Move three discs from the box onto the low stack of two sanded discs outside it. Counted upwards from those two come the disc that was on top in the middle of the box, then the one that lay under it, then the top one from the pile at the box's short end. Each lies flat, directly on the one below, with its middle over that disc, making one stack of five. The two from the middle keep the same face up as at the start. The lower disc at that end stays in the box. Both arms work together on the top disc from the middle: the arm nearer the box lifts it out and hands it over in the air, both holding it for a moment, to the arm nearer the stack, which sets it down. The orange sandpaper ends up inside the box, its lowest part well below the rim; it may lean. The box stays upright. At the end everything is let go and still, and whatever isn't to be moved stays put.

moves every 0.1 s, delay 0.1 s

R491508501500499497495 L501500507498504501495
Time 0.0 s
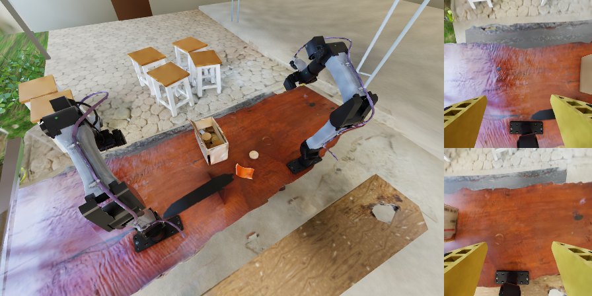C552 R590628449477588542589501546093 L390632352480589541590499545093

R482516503499497493495 L503501514496509502495
R470521500501495491495 L506500524495513503495
R465521498503494489495 L510496529496517504495
R467518498505495490495 L511494528497517505495
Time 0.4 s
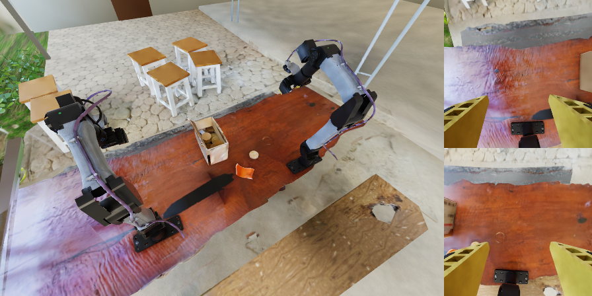C552 R583633447479590538584497554086 L391634358484591539593500537087

R468514497508496490495 L513494526498517505495
R468513495510497491495 L514496526497517505495
R466513493510497491495 L515497527497518505495
R467512490512497492495 L517498528497518505495
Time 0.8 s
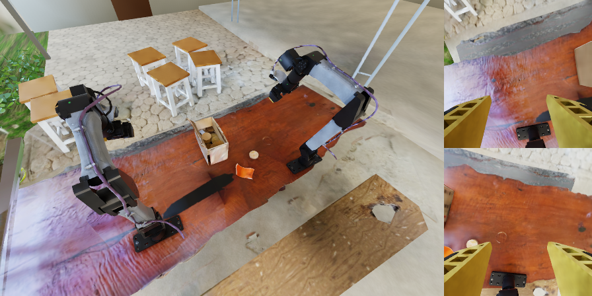C552 R570639442483590540576486563079 L396633368488591540598504521080

R468510489513497493495 L518500527497519505495
R468510487514497494495 L520500527497519505495
R470507485515497496495 L521500527497519505495
R470507483516497497495 L523501527497518505495
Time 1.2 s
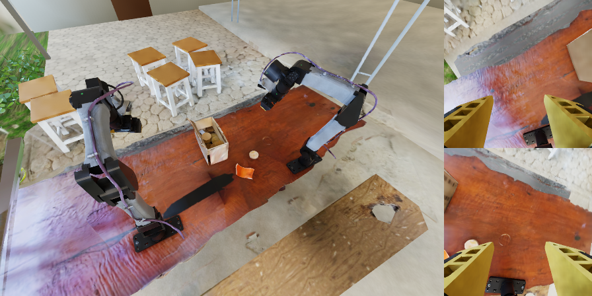C552 R558643435486588546567474570072 L402634379493591541600507502073

R472506482516497498500 L524502525497518504495
R473504479517496500500 L526504524497518504495
R474503478517496501500 L528505524497519505495
R476502477517496502500 L529505523497519505500
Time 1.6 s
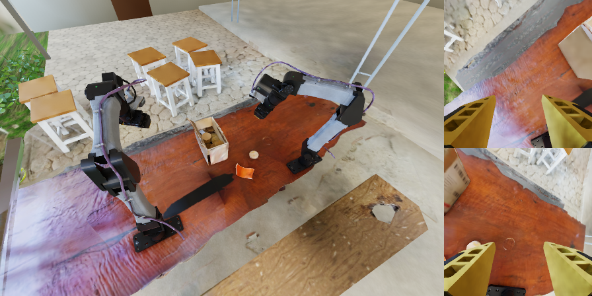C552 R548646425483582555557463573069 L410635389497591540598510484065

R478500475517496504500 L531506522497519505500
R479500473517496506500 L532507522497519505500
R482499474516496506500 L531508519497518505500
R484497474516496508500 L533509518497518505500
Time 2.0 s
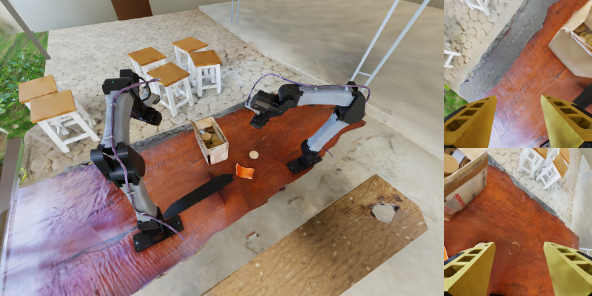C552 R541648413474574562549455575069 L421638398502592540593513466064

R486496473516496509500 L534509517497518505500
R487497472515496509500 L534509517498518505500
R489495471514496510500 L536511515497518505500
R491494471514496511500 L537512513497518505500
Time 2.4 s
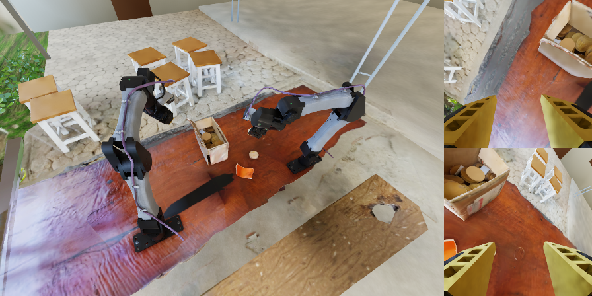C552 R535648400462564567542448574069 L434641405506592538584516448064

R493495470514495512500 L538512514498518505500
R496495470513495512500 L540513511498518505500
R497494471512495513500 L540514509498518505500
R498492470511495514500 L540514509498518505500
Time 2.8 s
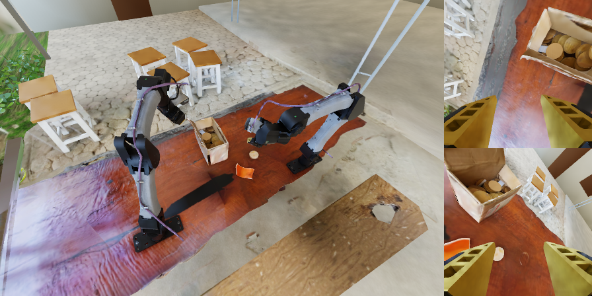C552 R534649389451555567539445574069 L446645410509593536574518435064

R499493482509498511500 L527510506498514504500
R501493484508498511500 L527511504498513505500
R502493485508498511500 L530513501498514505500
R504494478509496511500 L539515502498517505500
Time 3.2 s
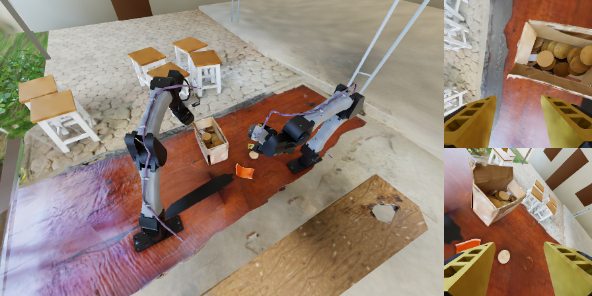C552 R533648380442547566537444574069 L457648413512593535564520426064

R503493485507498510500 L533513501498514504500
R502493490506499509500 L531516501498513504500
R503494494506500509500 L529519499497513505500
R504495491506499508500 L534522500497515505500
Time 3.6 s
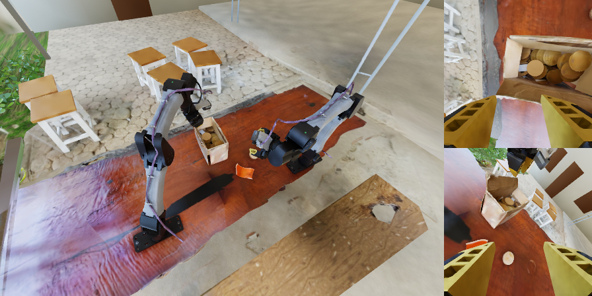C552 R534648374435541564536443574069 L468652414514594533552521417064

R503495493505499507500 L529519500497513504500
R502494498504501506500 L520526499495509504500
R501495502504502505500 L509528499493506504500
R502495503504502505500 L506529500493504504500
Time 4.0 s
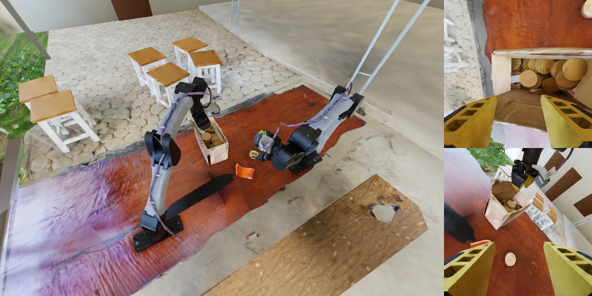C552 R534647371432539563536444574069 L477658414515594529542520412064

R502496503504502504500 L505531500492504504500
R502496503504502504500 L504523498494503504500
R502495503504502503500 L504517497495503503500
R502494503504501503500 L503513495496503503500
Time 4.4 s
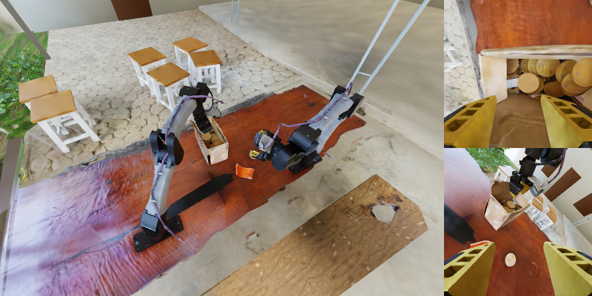C552 R534647371432538563537444574069 L478666416513596524541517410064

R502494503503501503500 L502514495495503503500
R503493504503501502500 L502516495495503503500
R503493504503501502500 L502519496494503503500
R503492504503501502500 L502517495494502503500
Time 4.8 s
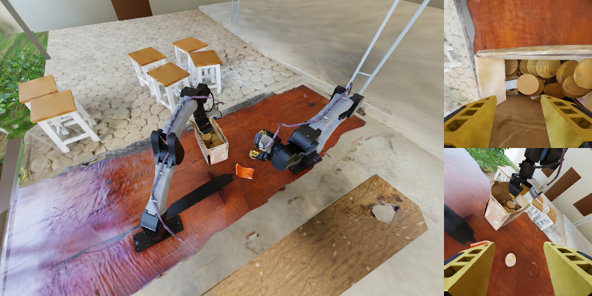C552 R534647371432538563537444574069 L479668416513597523541516410064

R503492504503501502500 L502514495495502503500
R503492504503501502500 L501509494496502503500
R503492504503501502500 L501503494497501501500
R503492504503501502500 L501500495498500499500
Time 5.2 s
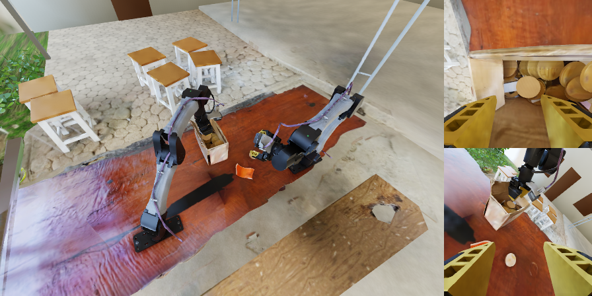C552 R534647371432538563537444574069 L479671416512597521540515410064

R503492504503501502500 L501500495
R503493504503501502500 L500501494
R502494503 L500500495
R502496502 L501499495
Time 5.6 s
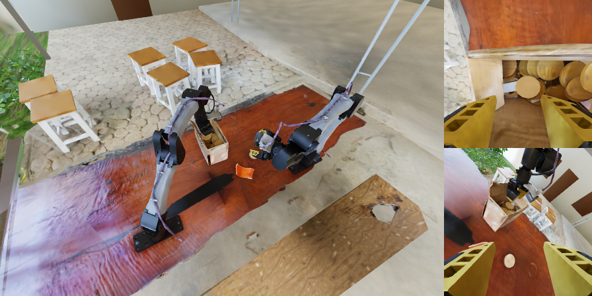C552 R535646372432536564539444573069 L479672416512597520540514410064

R502498501 L501498496
L501498496
L501498496
L501498496
L501498496
L501498496
L501498496
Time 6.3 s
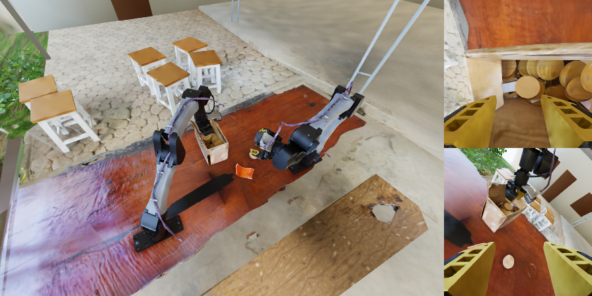C552 R535645372432535564539443572069 L479672416512597520540514410064

L501498496
L501498496
L501498496
L501498496
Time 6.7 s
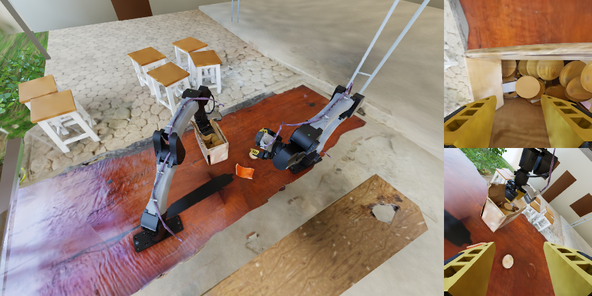C552 R535645372432535564539443572069 L479672416512597520540514410064

L501498496
L501498496
L501498496
L501498496
L501498496
L501498496
L501498496
L501498496
L501498496
L501498496
L502511492495501501500
L504524489492502503500
L504525489492502503500
L505525489492502503500
L505525490492502503500
L504526492493501503500
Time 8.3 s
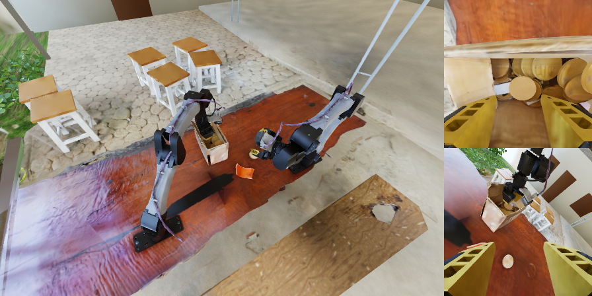C552 R535645372432535564539443572069 L479676414510598515539510409064

L503528492492501503500
L502529493492501503500
L502527495493501503500
L502526495493501502500
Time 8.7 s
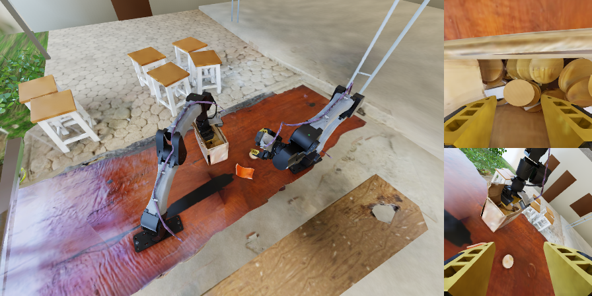C552 R535645372432535564539443572069 L480680412509599511539507408064

L501524495494501502500
L501520495495501502500
L501518495495501502500
L501516496496500502500
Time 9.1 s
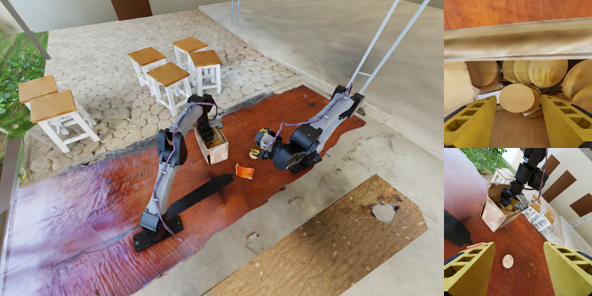C552 R535645372432535564539443572069 L480683412508599509538505408063

L501516496496500502500
L501516496496500502500
L501511498497500501500
L500506501499500500500
L500506500
L500506500
L500506500
L500506500
L501506500
L501506500
L500506500
L500506500
L500506500
L500506500
L500506500
L501506500
L501506500
L500506500
L500506500
L500506500
L500506500
L500506500
L500506500
L501506500
L501506500
L501506500
L500506500
L500506500
L500506500499500500495
L501506500499500500495
L500506500499500501495
L500506501499500501495
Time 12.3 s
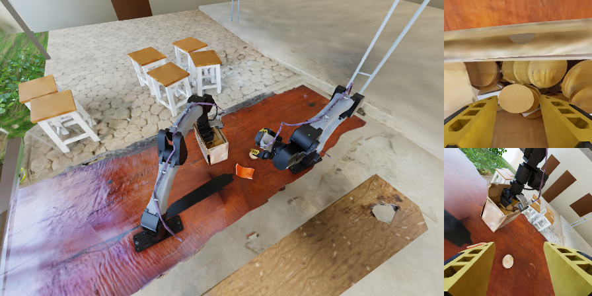C552 R535645372432535564539443572069 L480683412508599509538505408059

L499506501499500501495
L499506501499500501495
L499506501499500501495
L499506501499500501495
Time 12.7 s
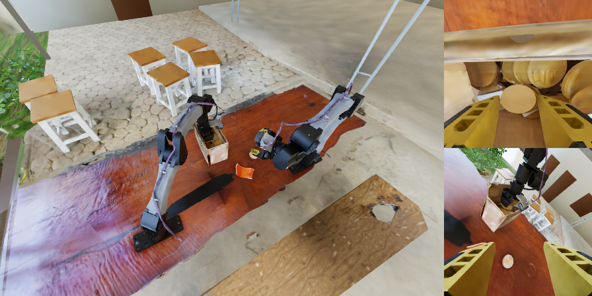C552 R535645372432535564539443572069 L480683412509599509538505408052

L500506501499500501495
L500506501499500501495
L500505501499500501495
L499490500502500500508
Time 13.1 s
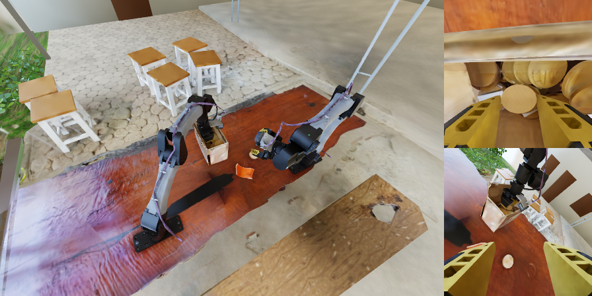C552 R535645372432535564539443572069 L480683412509599509538505408050

L499475500506500499500
L499467499507500498500
L499459499509500497500
L499457498509500497500
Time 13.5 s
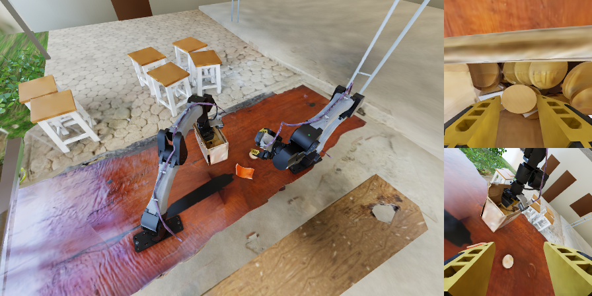C552 R535645372432535564539443572069 L480683413509599510538506408050

L498457497509500497500
L498464497507500498500
L498472496505500499500
L498480497503500499500
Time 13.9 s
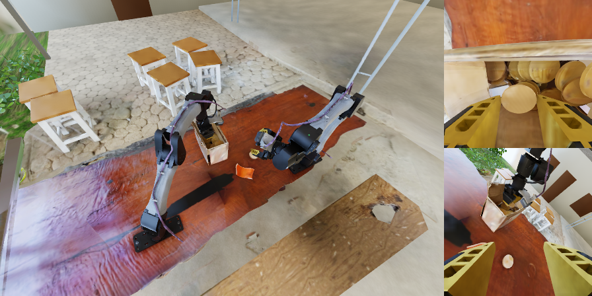C552 R535645372432535564539443572069 L480677413511598515538510408050

L498483497
L498486497502500500500
L499487497
L498487497
L498487497
L498487497
L498487497
L498487497
L498487497
L498487497
L498487497
L498486497
L499486498
L499487498
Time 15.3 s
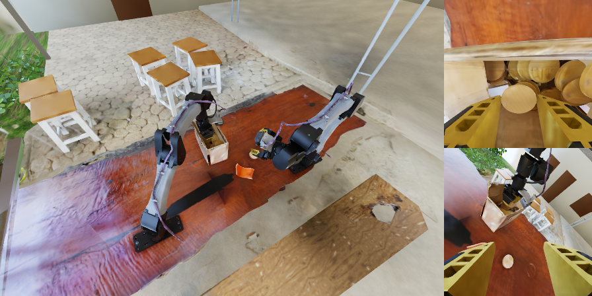C552 R535645372432535564539443572069 L480677413511598515538509408050

L499489498
L499490498
L499490498
L499490498
L499490498
L499490498
L499491498
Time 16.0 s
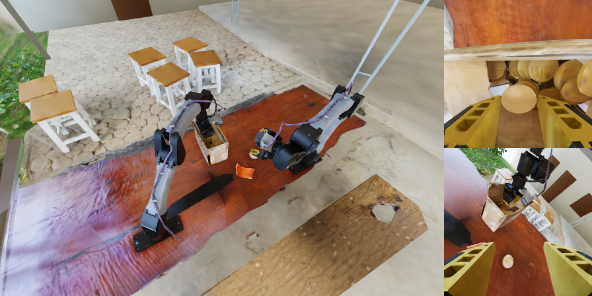C552 R535645372432535564539443572069 L480676413511598515538510408050

L499493498
L499496498
L499498498
L499498498
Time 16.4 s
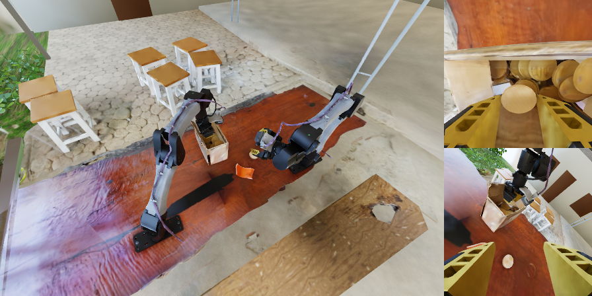C552 R535645372432535564539443572069 L480674413511598517538511408050

L499498498
L499498498
L499498498
L500484498503500499500
L500469499506500498500
L501456496509500495500
L503447493510499493500
L504446490509499493500
L519464489505497489500
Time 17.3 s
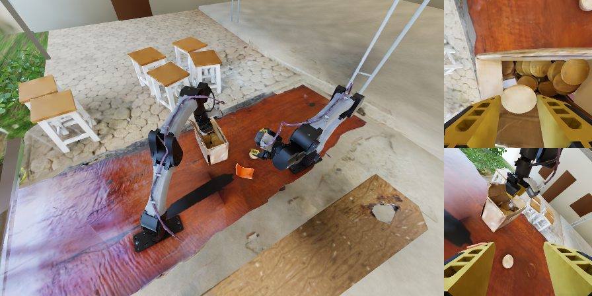C552 R535645372432535564539443572069 L480662413515595526539518410050

L535482490501496484500
L537496491498497485500
L545501492496497482500
L548501494496496480500
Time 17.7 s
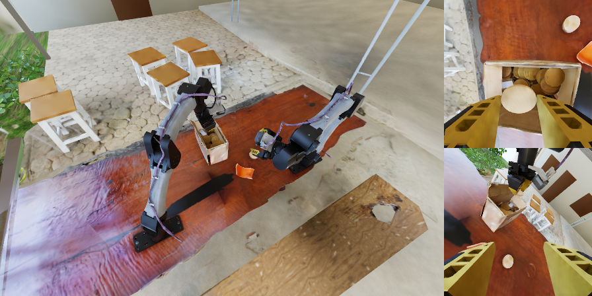C552 R535645372432535564539443572069 L486655409522593529543517411050

L546500494496495480500
L549498490495495479500
L552494489494495478500
L548492490495496479500
